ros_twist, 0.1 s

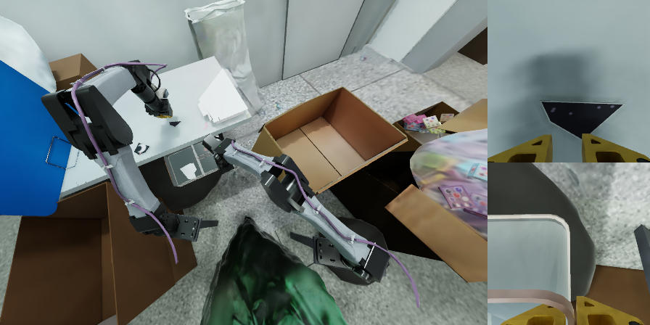R 297 193 -93, 8 25 -96, -82 -53 -21, 2. L 472 482 57, 18 8 -98, 23 -97 -4, 13. Camera 57 11 559, 38 11 -92, 14 -99 -6

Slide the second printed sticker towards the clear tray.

right_twist: {linear: {x: 0.000, y: 0.000, z: 0.000}, angular: {x: 0.00, y: 0.00, z: 0.00}}
right_gripper: {position: 0.000}
left_twist: {linear: {x: 0.000, y: 0.000, z: 0.000}, angular: {x: -0.01, y: 0.03, z: 0.00}}
left_gripper: {position: 0.013}
